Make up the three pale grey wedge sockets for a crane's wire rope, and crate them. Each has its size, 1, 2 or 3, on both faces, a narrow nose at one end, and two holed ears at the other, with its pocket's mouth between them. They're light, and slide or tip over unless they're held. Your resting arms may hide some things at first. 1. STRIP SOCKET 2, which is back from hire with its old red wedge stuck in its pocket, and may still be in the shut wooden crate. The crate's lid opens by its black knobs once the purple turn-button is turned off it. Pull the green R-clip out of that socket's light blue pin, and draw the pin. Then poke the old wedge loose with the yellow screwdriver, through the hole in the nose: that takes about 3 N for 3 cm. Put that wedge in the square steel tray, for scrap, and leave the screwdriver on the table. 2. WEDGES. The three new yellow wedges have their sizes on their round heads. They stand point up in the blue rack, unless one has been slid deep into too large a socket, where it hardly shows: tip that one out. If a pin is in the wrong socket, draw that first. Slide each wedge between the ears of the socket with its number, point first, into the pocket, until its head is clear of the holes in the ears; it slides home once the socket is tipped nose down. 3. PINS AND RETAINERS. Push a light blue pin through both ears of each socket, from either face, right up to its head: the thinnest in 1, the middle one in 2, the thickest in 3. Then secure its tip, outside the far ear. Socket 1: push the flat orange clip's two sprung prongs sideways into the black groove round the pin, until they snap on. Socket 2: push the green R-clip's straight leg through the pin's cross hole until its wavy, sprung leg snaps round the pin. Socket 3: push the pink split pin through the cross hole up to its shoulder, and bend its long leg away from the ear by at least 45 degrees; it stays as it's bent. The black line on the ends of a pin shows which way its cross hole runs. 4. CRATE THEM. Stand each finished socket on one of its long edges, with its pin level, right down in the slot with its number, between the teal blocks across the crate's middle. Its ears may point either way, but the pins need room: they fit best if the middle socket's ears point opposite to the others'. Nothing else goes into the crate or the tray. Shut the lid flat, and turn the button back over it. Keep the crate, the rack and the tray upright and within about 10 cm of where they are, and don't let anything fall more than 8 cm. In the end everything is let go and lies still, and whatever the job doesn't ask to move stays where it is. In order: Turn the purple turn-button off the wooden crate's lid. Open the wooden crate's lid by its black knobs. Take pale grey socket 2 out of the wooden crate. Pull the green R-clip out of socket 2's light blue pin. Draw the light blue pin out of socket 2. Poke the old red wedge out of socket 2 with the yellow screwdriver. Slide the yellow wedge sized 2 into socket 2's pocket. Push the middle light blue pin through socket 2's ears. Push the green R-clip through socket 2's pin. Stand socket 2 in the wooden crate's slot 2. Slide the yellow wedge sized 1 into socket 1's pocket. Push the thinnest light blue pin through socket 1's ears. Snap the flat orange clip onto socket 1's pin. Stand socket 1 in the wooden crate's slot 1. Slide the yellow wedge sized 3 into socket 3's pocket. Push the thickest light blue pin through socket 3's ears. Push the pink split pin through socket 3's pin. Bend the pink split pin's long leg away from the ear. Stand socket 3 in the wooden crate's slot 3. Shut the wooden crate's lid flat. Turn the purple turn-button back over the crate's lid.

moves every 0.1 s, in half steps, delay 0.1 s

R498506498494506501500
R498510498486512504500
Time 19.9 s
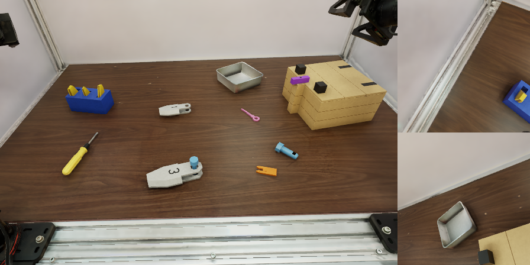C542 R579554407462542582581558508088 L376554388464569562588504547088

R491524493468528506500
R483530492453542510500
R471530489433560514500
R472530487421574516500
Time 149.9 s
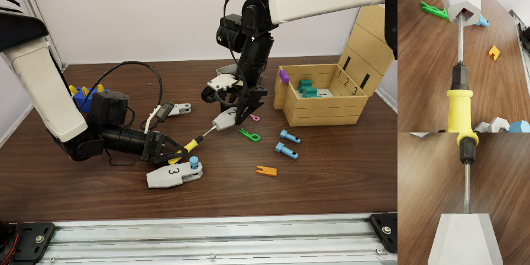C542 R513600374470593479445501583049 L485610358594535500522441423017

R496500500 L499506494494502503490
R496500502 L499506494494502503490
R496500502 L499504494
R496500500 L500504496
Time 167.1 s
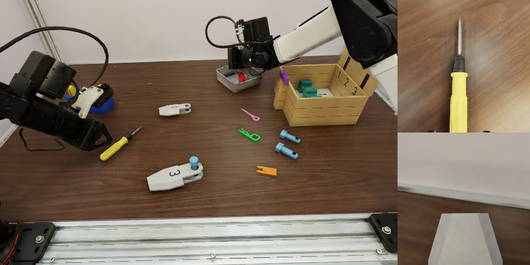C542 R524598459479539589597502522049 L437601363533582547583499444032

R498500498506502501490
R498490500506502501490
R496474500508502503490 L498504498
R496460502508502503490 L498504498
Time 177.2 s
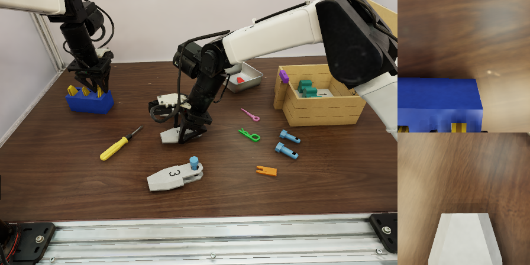C542 R479613374450585484471501596049 L419601416502600509598499481029

R506508499
R506508499
R506508499
R506508499
R506508499
R506508499
R506508499
R506508499
R504508500
R504508500
R504508500
R504508500
R504508500
R504508500
R504508500
R504508500
R504508500 L502498502500500500472
R504508500 L502498500500500500472
R504508500 L502498500500500500485
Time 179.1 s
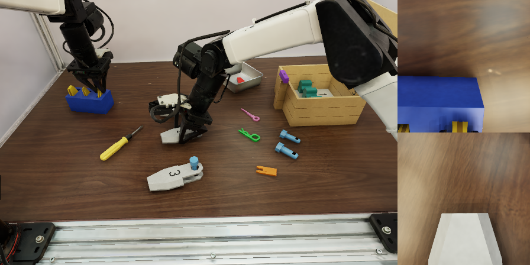C542 R479614374450585484471501596049 L419601415503600509598499481012

R504508502 L500498502502500500492
R504508500 L500498502502500502492
R504508500 L500498502500500502492
R504508502
R504508502
R504506502
R504506502
R504506502
R504506502
R502506502
R502506502
R502506502
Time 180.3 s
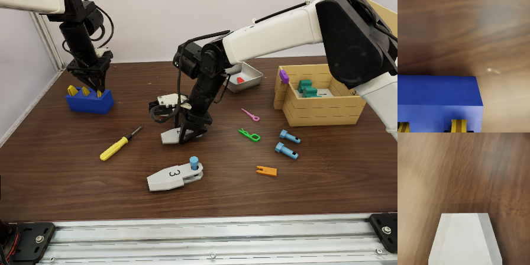C542 R479614374451585484471501596049 L419601415503600509598499481009

R502506502
R502506502
R502506502502502498516
R502506502500502498516
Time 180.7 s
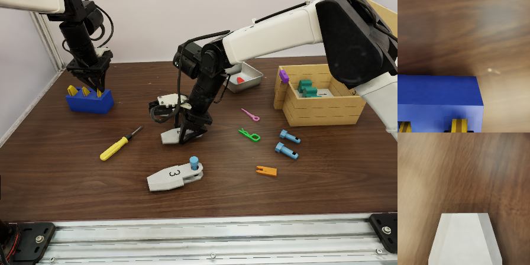C542 R479614374451585484471501596049 L419601415502600509598499481009

R502506502500502498515
R500500500500500500500 L500500500
R500500500
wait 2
R500494502 L498494500
R500490502 L496488500
R506470503 L498470500
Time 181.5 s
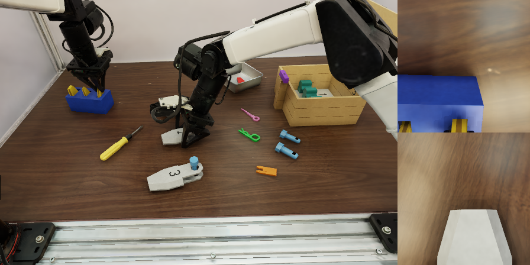C542 R480614372452586481471505596063 L419600415502600509598499481009

R511450505 L500456500
R519426508 L500440498
R526402515506498503500 L500432496
R529390527518496512500 L499436492
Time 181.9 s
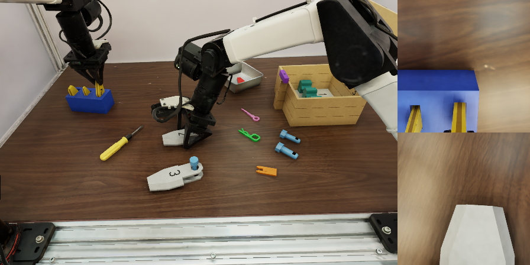C542 R483614370456587478471510595063 L419593417503599510598499481009

R523380542531494524500 L498444486
R519376558549490540500 L510462479493498491492
R515376573563486551500 L521472475492498483492
R509376588580482563500 L553474471493494459492
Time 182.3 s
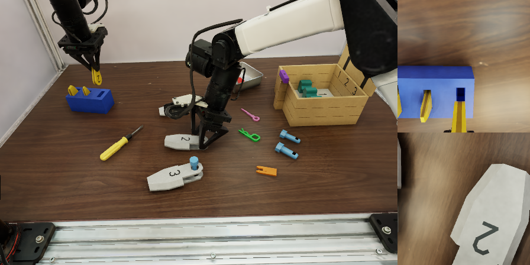C542 R494610366461588475471514595063 L419584417504599512598499482009

R502374600595478571500 L583466470495492438492
R499368611610474579500 L615456464498488414492
R492358618621472584500 L636446459502486397492
R481352623627472587490 L645438462507486390492
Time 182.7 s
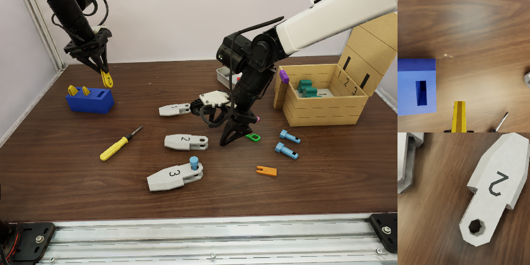C542 R505607367448585490464489592063 L429585412526596506596475487009

R474346622629472587490 L650434472513486388492
R468342615627472585493 L641438483515488393492
R468336605623472582500 L631442486514490402492
R465332595618474578500 L620440492515492410492
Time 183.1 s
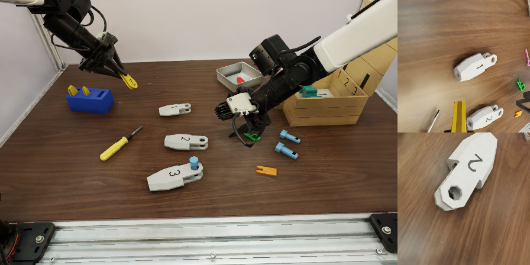C542 R510606375429569511462449578054 L445584405563577510577437499009

R466328587614478573500 L608434493518494417492
R465330579607480568500 L590432493519496427492
R466342571600482562500 L576432493520498435492
R467358564594484557500 L562432495521502443492
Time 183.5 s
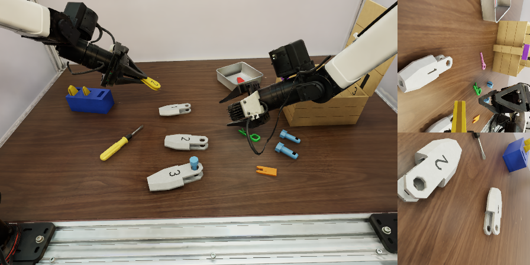C542 R509599381414547521471421555054 L459586403582554516554416506009

R470374556589486554500 L553436492520502451492
R470376552587488552500 L547440488521504455492
R472374550587490552500 L542446485519504459492
R473376546580492549500 L540454481518506462492
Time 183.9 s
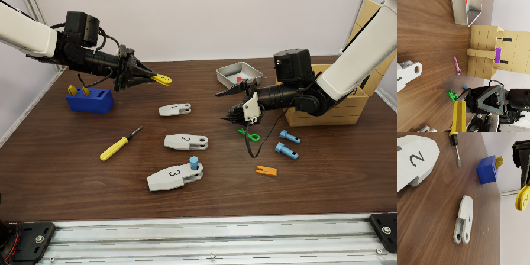C542 R505597385407529522480409536054 L465584403590538521538408506009

R475376545576494545500 L538460481518504464492
R479372543570496542500 L536468482516504466492
R483368544565498538500 L534480480512504466492
R487368542559502535500 L532484480512504468492
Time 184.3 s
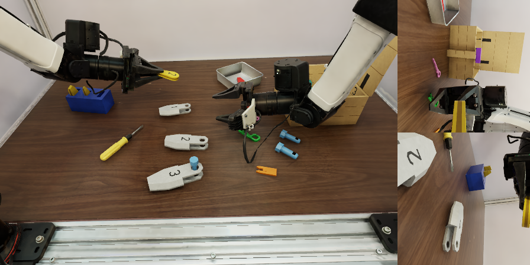C542 R503598386404519521486404524054 L470582402594525523525403504009

R491374541554504532500 L530482478512504468492
R493380539550504528500 L530480478514502468492
R493386539548504526500 L530480478515502470492
R494394535543504525500 L526484479515500472492
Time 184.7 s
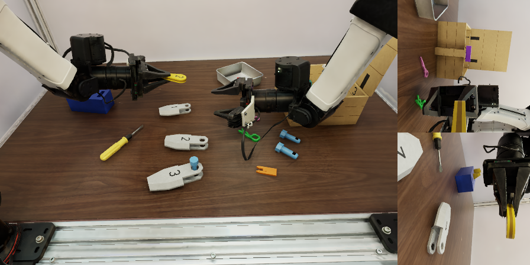C542 R502594388403513521490402517054 L475584400596514523513401505009

R499412522537504522500 L522486479513500474492
R499434508526502517500 L514482480513498478492
R500450502520502514500 L508478483514498482492
R500460500513502510500 L502474486515498488492
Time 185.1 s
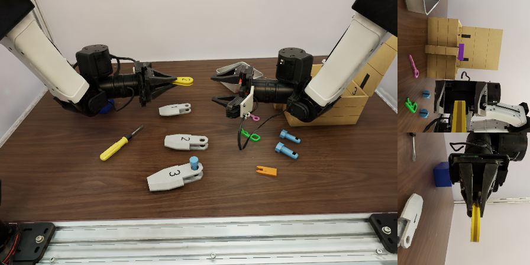C542 R501587391403504523497400505054 L479586399597506523504400505009

R500468500509502507500 L498476486513500490492
R500478498505500505500 L496482486511500495492
R500488500 L498486484509502495492
L498490484510502497492
